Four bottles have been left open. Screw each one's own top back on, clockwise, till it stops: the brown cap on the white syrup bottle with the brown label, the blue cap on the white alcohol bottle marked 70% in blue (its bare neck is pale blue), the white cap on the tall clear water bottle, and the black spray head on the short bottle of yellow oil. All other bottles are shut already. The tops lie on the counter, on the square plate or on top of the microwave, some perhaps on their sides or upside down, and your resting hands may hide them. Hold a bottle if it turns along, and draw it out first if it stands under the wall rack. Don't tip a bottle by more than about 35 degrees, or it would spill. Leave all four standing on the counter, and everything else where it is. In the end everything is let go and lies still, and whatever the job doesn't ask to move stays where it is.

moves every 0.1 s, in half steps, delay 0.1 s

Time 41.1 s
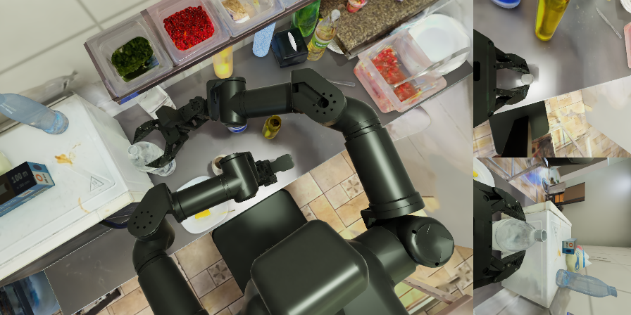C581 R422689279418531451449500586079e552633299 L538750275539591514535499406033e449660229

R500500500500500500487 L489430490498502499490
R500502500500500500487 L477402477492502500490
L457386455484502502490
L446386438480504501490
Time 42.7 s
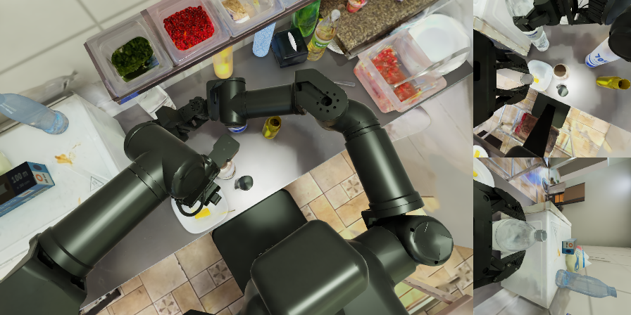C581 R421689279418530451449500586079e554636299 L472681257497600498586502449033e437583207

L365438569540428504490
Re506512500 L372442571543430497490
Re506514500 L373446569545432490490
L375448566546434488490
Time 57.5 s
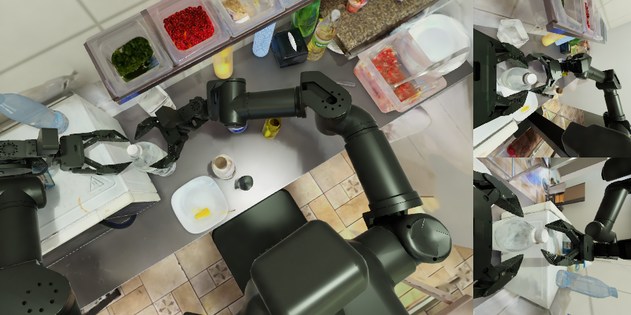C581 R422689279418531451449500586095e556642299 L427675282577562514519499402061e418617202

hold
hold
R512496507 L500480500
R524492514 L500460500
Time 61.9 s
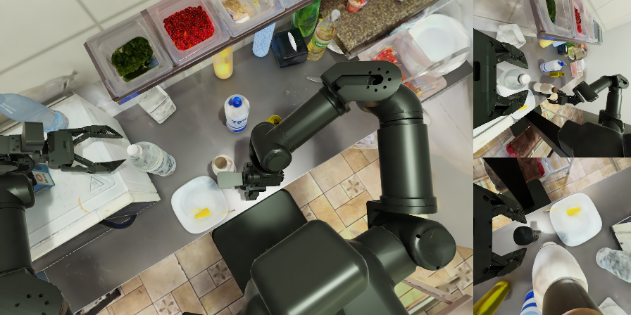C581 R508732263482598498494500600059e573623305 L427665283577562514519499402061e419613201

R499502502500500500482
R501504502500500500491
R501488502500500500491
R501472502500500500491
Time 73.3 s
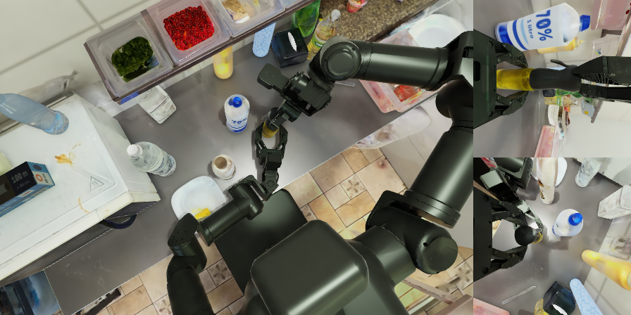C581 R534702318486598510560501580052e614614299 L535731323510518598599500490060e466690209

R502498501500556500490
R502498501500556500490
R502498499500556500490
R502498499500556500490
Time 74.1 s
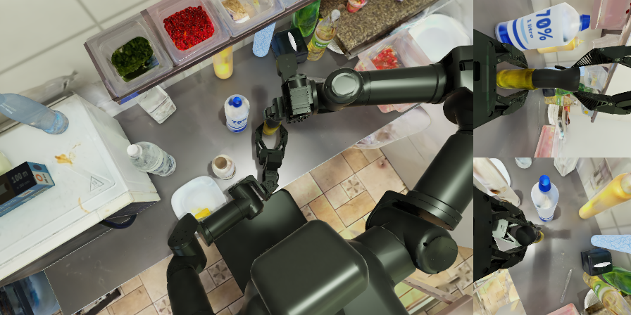C581 R534702319498598518600501505052e618616298 L535731323510518598599500489060e466690209

R500498494499526498490
R501498496500512500490
R501498496
hold
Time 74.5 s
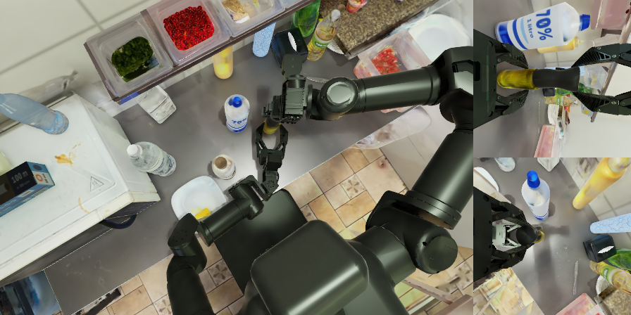C581 R534702318500598518600501494052e617616298 L535731323510518598599500490060e466690209

hold
hold
R501498498498500499534 L498500501500500500521
R501498498498500499534 L498500501500500500521
R497498505502500501527 L500502500500500500517
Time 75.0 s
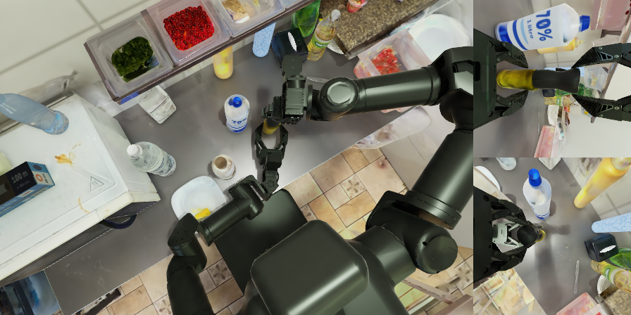C581 R535702317501599517600500494066e617616298 L535731323510518598600500490068e466690209

R495496505502500501511 L504502499500502500507
R496492501 L506500498
R498488501 L505498497
R498484507500474500500 L503500497
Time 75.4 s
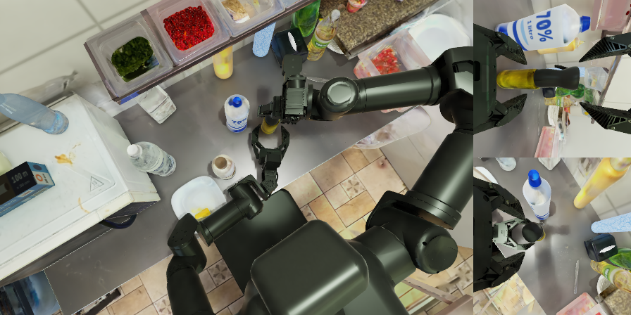C581 R534701318501599517600500494085e617616298 L534731323510518598600500490080e466690209

R499482511500448500500
R500486523502432501500 Le504506491
R500492523502422501500 Le503508489
R502496524502416501500
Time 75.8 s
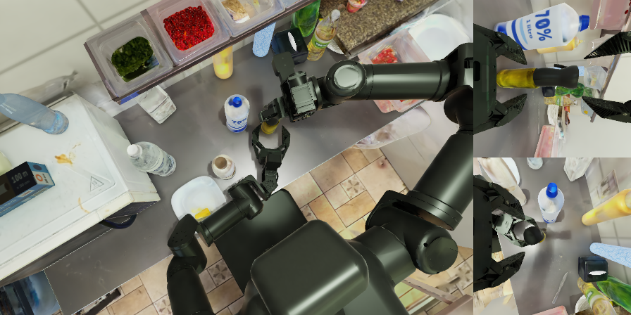C581 R534699318494599515594500535085e618615298 L535731323510517598599500490080e466690208

R500496523502410501500
R499494519502408499500 L501500502
R498494515501410498500 L501500504
R496496509500428500500 L501500510
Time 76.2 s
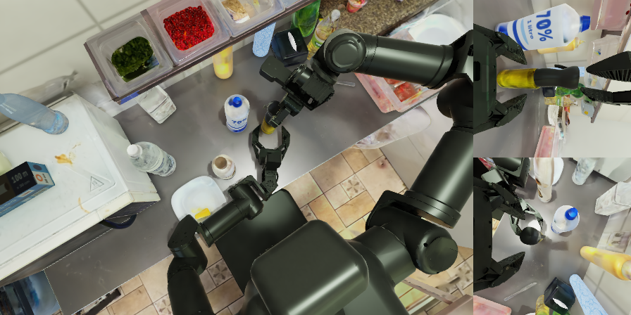C581 R535699322484598508544500590085e613613300 L535731323510518598599500490080e467691208

R494498502500442500500 L500500516
R495500495500452500500e500494500 L499498519
R496500491500456500500e505482495 L499498521
R501498498502452499500 L497498521
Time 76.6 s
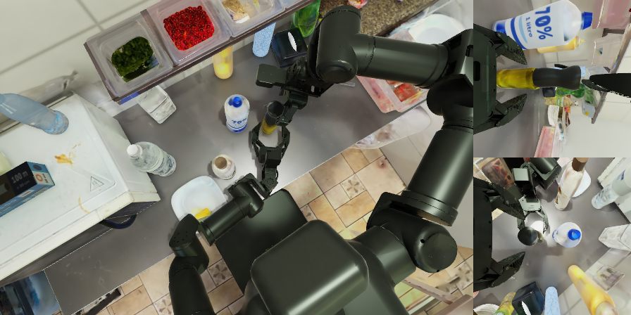C581 R533699322482598502512501599085e611614301 L535731325510518598599500490080e468691209

R503500497499448498500 L497496521
R507504494499430498500 L498496515
R509506496501416498500 L501494510
R515506496501406496500 L500496506500500500490
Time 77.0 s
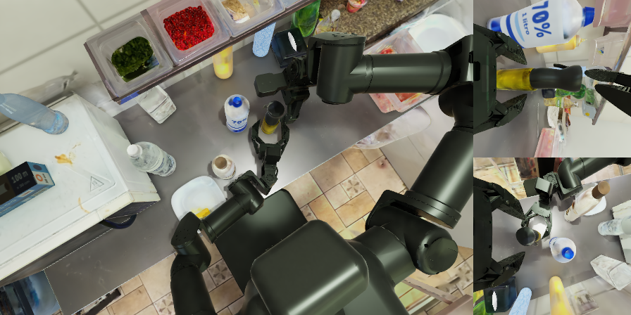C581 R532698322483598493459499591085e614611299 L535732328510518598599500490080e469690210

R514506498499406496500 L500496506500500500490e507506494
R512506505499410498500 L500496506502500499473e506506492
R510508508501412498500 L501500502499500498477
R510508506501412498500 L502502501500500500484
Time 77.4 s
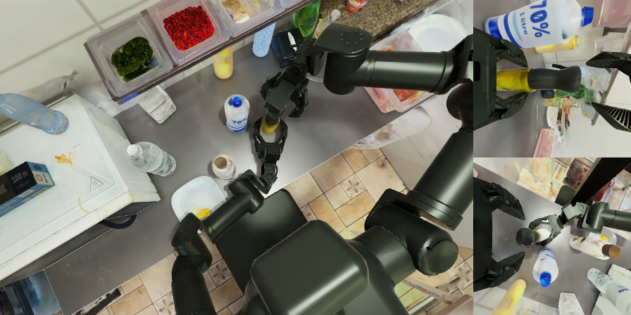C581 R533697321491598484410499543085e614612299 L534731329510518598599499490059e470691210

R507508504499410498500 L501500502501500502493
R505508505499410498500 L501500502500500500492
R499504504501408498500 L499500502500500500492
R497504505501430498500
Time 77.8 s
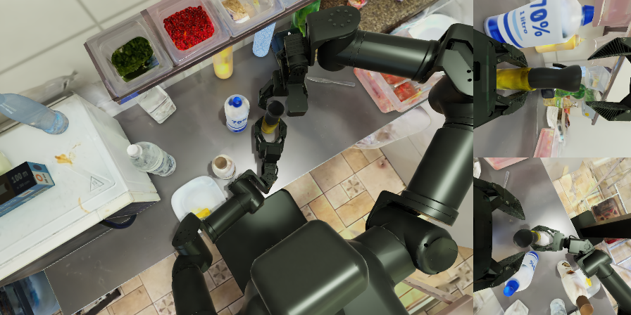C581 R534698321502598482401499485085e606613302 L534731329510518598599500490060e470691210

R495504505502454499500
R499502502500478500500
hold
hold
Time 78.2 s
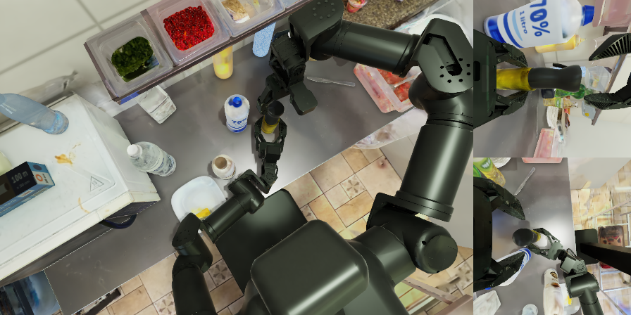C581 R534699321507598484409500457085e598614304 L534731329510518598599500490060e470691210

hold
hold
R499504502
R497508505
R495516505500500500486
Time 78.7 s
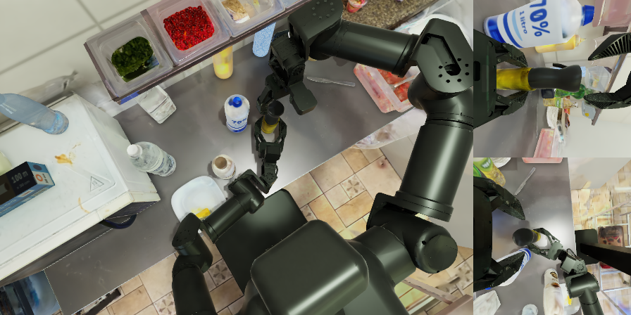C581 R534699322508598484410500457085e597614304 L534731329510518598599500490060e470691210

R495520503500500500486
R498514501500500500484
R500508500500500500490
R498504501500500500491
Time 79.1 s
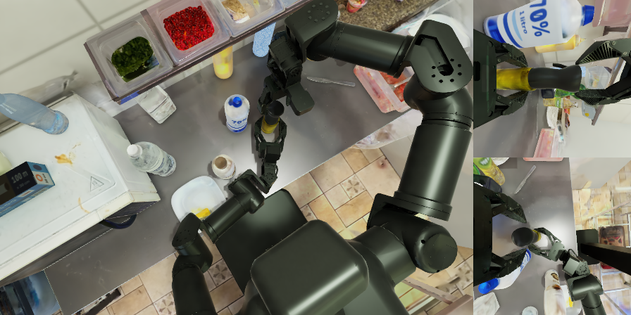C581 R533702322508598484410500457069e596615305 L534731329510518598599500490060e470691210

R498502501500500500494
R498502501500500500477
R500502500500500500480
R500502500500500500485
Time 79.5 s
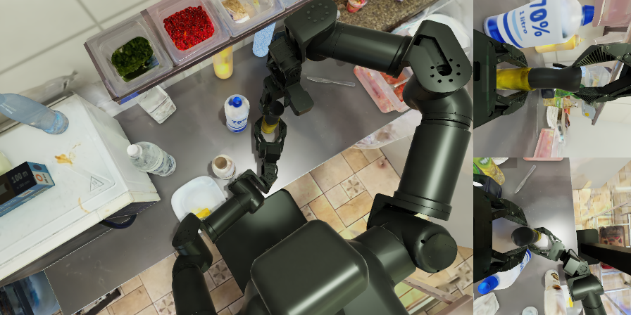C581 R533702322507598484410500457056e596615305 L534731329510518598599500490060e470691210

R504504501500500500492
R504504501500512500492
R502504501499522498492
R504502499499544498490
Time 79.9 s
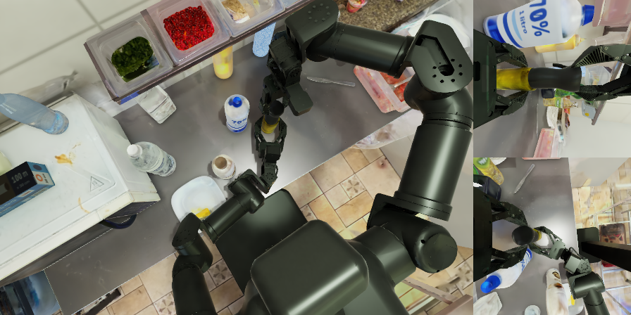C581 R532702323506599484407500464052e599615304 L534731330510518598599500490060e470691210

R506502498500562500490
R508502498500570500490
R506502498498570501490
R505502497498568501490
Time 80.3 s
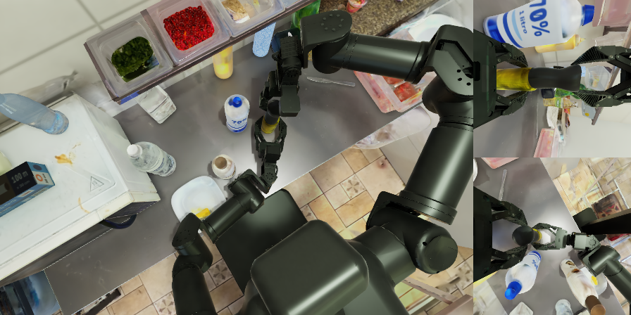C581 R532702323498599483401500510054e607614302 L534731330510518598599500490060e470691210

R505502497498570501490
R505502497500570500490
R503500495500568500490
R502500493498566501490
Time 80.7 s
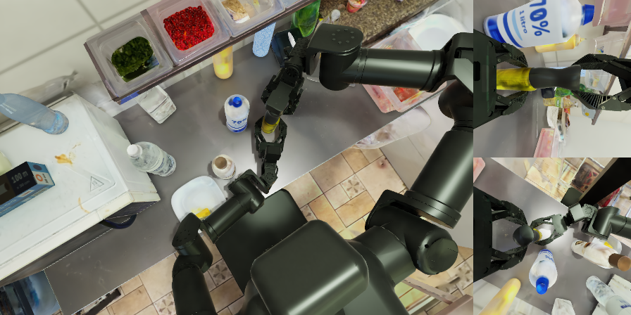C581 R532702324491599486415499553055e614613299 L535731329510518598599500490060e470691210

R500500494498568501490
R501500496498568501490
R501500496499566498490
R499500496499566498490
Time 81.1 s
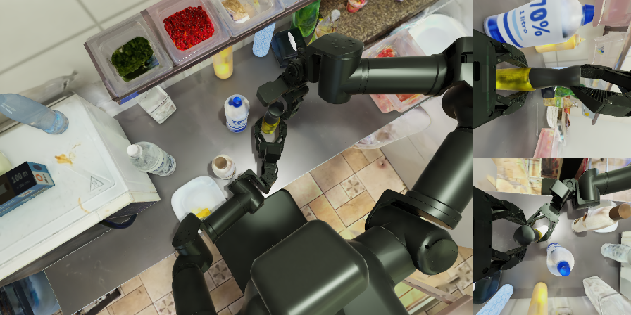C581 R533703324484598492452500588056e615612299 L535731329510518598599500490060e470691210

R497500495500564500490
R497498497498548501490
R498498499498532501490
R498500499500516500490
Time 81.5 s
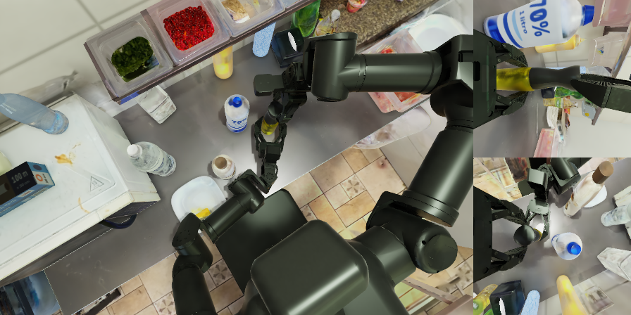C581 R533703323483598498490500600057e611614300 L534731330510518598599500490060e470691210

hold
hold
hold
hold
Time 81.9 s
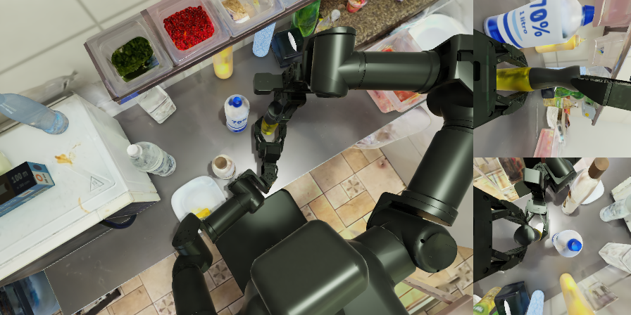C581 R533703323483599499494500600056e611615301 L534731330510518598599500490060e470691210

R498498501500500500524 L501500498500500500527
R498498501500500500524 L501500498500500500527
R500498500500500500520 L501500498500500500522
R500498500500500500508 L501500498500500500509
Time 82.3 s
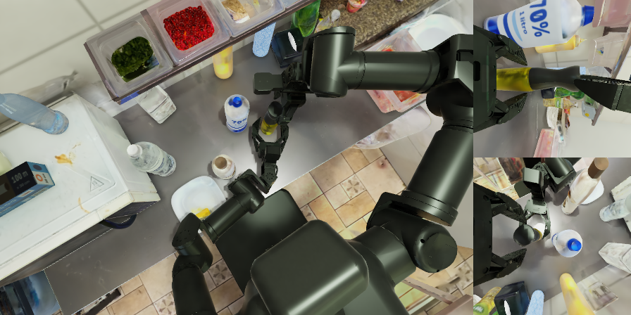C581 R532703323483599499495500600074e610615301 L534731330510518598600500490080e470691209

R500486500 L501498487
R500476500e501472496 L500498475
R499448502e502458491 L497494451
R503430505 L494492431
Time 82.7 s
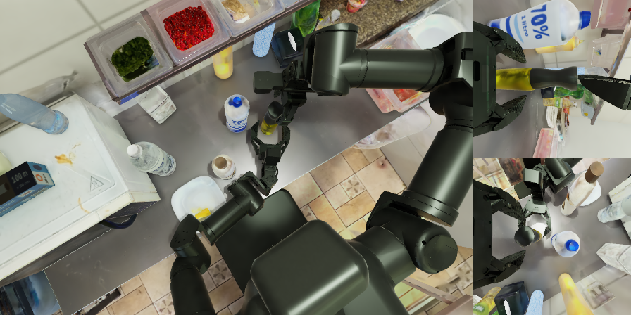C581 R532699322482598498494501600079e610612300 L534730326509517598600500490086e468691208

R502418506 L496490422
R501420504 L496490422
R498436507 L499492440
R498454507e501460487 L499496459
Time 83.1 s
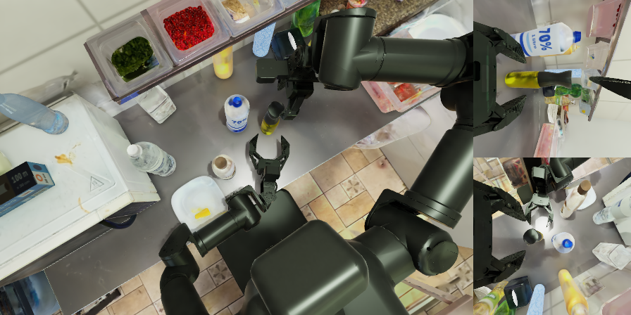C581 R533685323483599498494501600079e610605299 L532727312509517598600500490086e460692201

R499478502e501470489 L501498479
R503492505 L500502492
R504502501
R504504501
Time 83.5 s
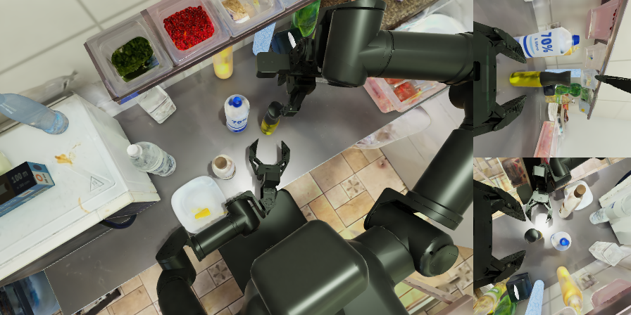C581 R532680323482598499494500600079e610601297 L532727309510517598600500490086e458692199

R504504501
R504504499
hold
hold
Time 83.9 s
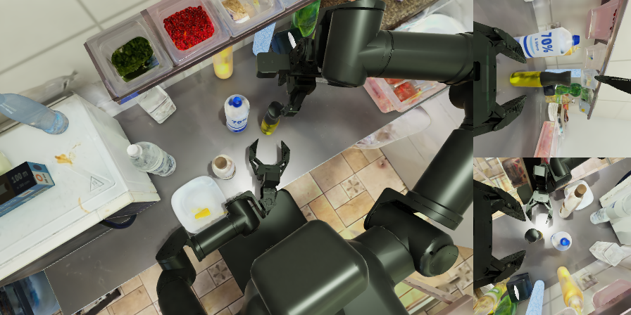C581 R532680323483598499494500600079e610601297 L532727308510517598600500490086e458692198

hold
hold
hold
hold
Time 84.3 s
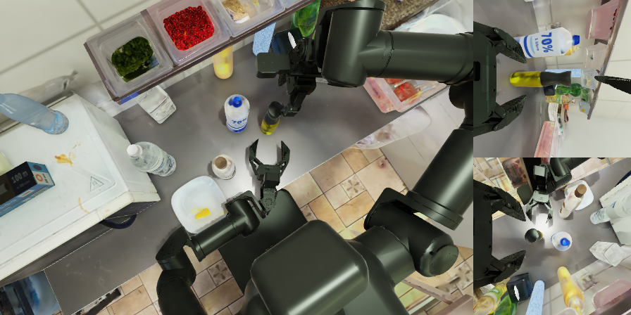C581 R532681323483598499495500600079e610601297 L532727308510517598600500490086e458692198

hold
hold
hold
hold
